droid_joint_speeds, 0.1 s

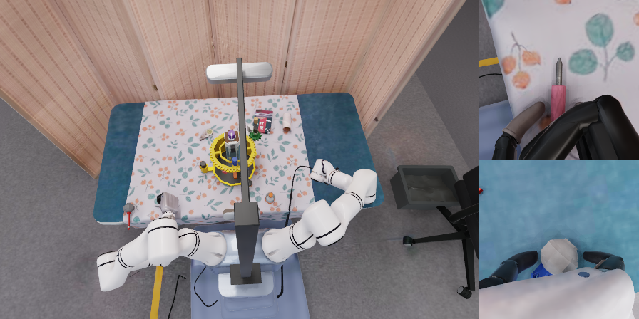R joints 32 -87 39 -75 34 97 -37, 270 -540 27, 34 -4 -94, -13 -99 0, 58, tips -10 89 131, -21 136 151, -26 82 95, -39 82 75, -57 86 66. L joints 8 -96 -13 -101 75 66 105, 250 356 12, 6 26 -96, 97 -22 0, 33, tips 16 92 117, 38 127 140, 39 81 90, 54 82 79, 65 87 60. Camera -183 14 1245, 48 -2 -88, -6 -100 -2

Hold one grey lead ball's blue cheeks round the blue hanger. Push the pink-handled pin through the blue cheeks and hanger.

[0.01, 0.00, -0.01, 0.01, 0.01, 0.00, 0.00, 0.82, 0.000, 0.000, 0.000, 0.000, 0.000, 0.000, 0.000, 0.000, 0.000, 0.000, 0.000, 0.000, 0.000, 0.000, 0.000, 0.00, 0.00, 0.01, 0.01, 0.02, 0.00, -0.01, 1.00, 0.000, 0.000, 0.000, 0.000, 0.000, 0.000, 0.000, 0.000, 0.000, 0.000, 0.000, 0.000, 0.000, 0.000, 0.000]
